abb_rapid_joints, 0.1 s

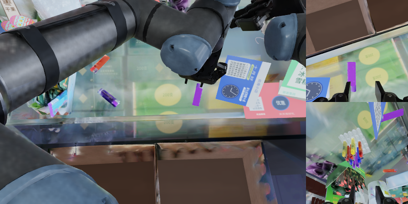R joints -85 -95 -115 -32 123 139, 565 -241 247, 34 58 -74, -83 56 6, 34. L joints -122 -116 -91 -64 90 165, 467 -146 116, 0 0 -100, 30 95 0, 40. Camera 75 -6 751, 46 -3 -89, -4 -100 1
T_ROB_R: MoveAbsJ [-84.5,-95.2,-115.3,-31.9,122.9,138.9], vmax, fine, tool0;
T_ROB_R: g_MoveTo 33.5;
T_ROB_L: MoveAbsJ [-122.0,-115.9,-90.5,-63.6,90.0,165.2], vmax, fine, tool0;
T_ROB_L: g_MoveTo 39.9;

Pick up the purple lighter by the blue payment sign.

T_ROB_R: MoveAbsJ [-86.6,-95.0,-117.1,-28.7,126.1,133.1], vmax, fine, tool0;
T_ROB_R: g_MoveTo 33.4;
T_ROB_L: MoveAbsJ [-123.9,-121.1,-90.0,-58.9,90.0,163.3], vmax, fine, tool0;
T_ROB_L: g_MoveTo 39.5;
